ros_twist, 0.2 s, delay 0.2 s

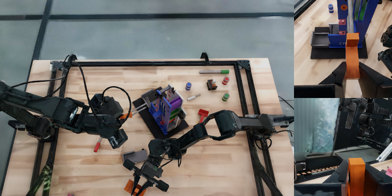R -249 66 97, -86 52 -1, 51 85 14, 12. L -17 104 258, 36 -59 -72, -86 -52 0, 13. Camera -310 11 1041, 43 1 -90, 0 -100 -1

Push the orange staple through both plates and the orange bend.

right_twist: {linear: {x: -0.002, y: 0.000, z: -0.015}, angular: {x: 0.01, y: -0.03, z: 0.01}}
right_gripper: {position: 0.000}
left_twist: {linear: {x: 0.000, y: 0.000, z: 0.000}, angular: {x: 0.00, y: 0.00, z: 0.00}}
left_gripper: {position: 0.000}
